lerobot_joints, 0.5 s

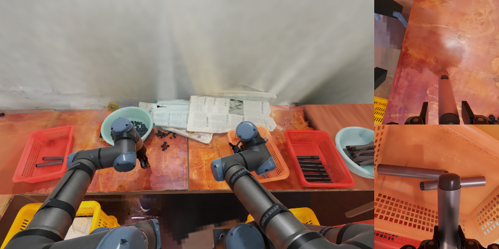R joints -74 -73 -138 -48 59 -111, 414 -413 163, 30 -45 -84, 83 56 0, 23. L joints -79 -75 -134 -60 82 -100, 364 145 120, 4 -13 -99, 94 34 -1, 44. Camera -92 -52 964, 64 -1 -77, -2 -100 0
{"right_j1.pos": -73.6, "right_j2.pos": -72.9, "right_j3.pos": -137.9, "right_j4.pos": -48.5, "right_j5.pos": 58.7, "right_j6.pos": -111.0, "right_grip.pos": 26, "left_j1.pos": -79.4, "left_j2.pos": -75.3, "left_j3.pos": -133.6, "left_j4.pos": -60.5, "left_j5.pos": 82.0, "left_j6.pos": -99.6, "left_grip.pos": 50}

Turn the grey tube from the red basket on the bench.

{"right_j1.pos": -73.6, "right_j2.pos": -72.9, "right_j3.pos": -137.9, "right_j4.pos": -48.5, "right_j5.pos": 58.7, "right_j6.pos": -111.0, "right_grip.pos": 0, "left_j1.pos": -85.6, "left_j2.pos": -78.0, "left_j3.pos": -130.0, "left_j4.pos": -62.1, "left_j5.pos": 89.9, "left_j6.pos": -105.7, "left_grip.pos": 4}
